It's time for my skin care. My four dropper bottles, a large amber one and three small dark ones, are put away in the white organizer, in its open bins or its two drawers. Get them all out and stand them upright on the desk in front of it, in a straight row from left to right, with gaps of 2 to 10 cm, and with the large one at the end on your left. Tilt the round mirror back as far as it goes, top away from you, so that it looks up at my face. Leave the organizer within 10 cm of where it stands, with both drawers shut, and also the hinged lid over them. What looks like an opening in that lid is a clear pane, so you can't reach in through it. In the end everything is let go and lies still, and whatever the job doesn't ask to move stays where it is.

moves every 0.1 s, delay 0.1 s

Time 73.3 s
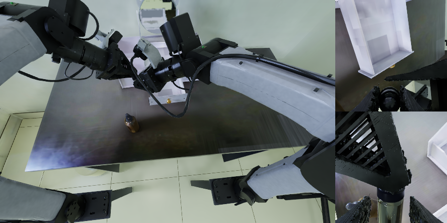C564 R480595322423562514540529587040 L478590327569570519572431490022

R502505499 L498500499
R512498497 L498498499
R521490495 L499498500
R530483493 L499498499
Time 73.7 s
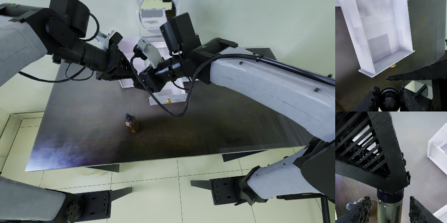C564 R481594322423562515540529587040 L478591327569570518572431490022

R536480491 L499498500
R537489494497505493500 L499498500
R536499497495510487500 L498497500
R537508504494514483494 L498499498504497506500
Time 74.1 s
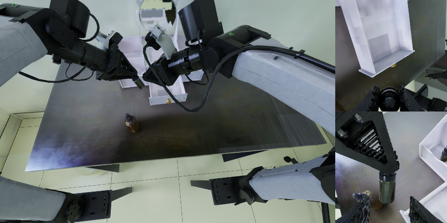C564 R489585322423561518542528586040 L478591327569570518572431490022

R542514512494518481494 L498500495508493511500
R547518521495521480488 L504503488511491516500
R550520526495522480488 L510498483516490517500
R547520528495522480488 L514498482519489517500
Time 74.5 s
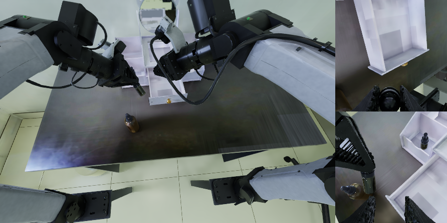C564 R500583328435570530559521578026 L480597321558578522581442491022

R544523530494522480488 L514503484519488516500
R533529522493517483488 L507501495515489511500
R529536520491517482490 L505504498515488511500
R528538519490518481493 L507507497517488511500
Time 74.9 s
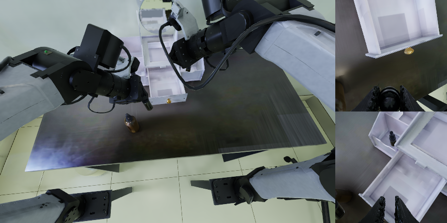C564 R507581335446574540571514569010 L486601313546583531589455489022

R525533518491516483495 L505505496516489510500
R524532515492518483500 L509506495516490509500
R523533511492519482500 L507507500517489510500
R520532508492517483500 L504505502516489508500
